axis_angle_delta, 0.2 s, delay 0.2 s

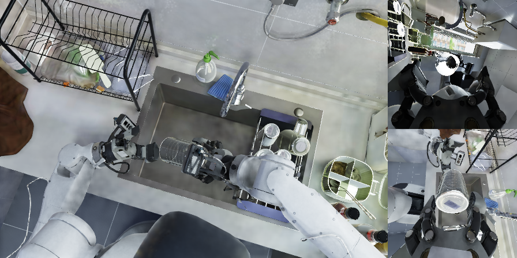R 332 106 291, -7 81 -59, 97 19 14, 77. L 326 238 230, 63 -73 27, 10 42 90, 121. Camera 185 19 1173, 23 13 -96, 49 -87 0

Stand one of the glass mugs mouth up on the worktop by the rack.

right position: 0.0 0.0 0.0; gripper: 3.6
left position: 0.4 -3.4 -1.1; rotation: -0.79 0.51 -0.32 15.3
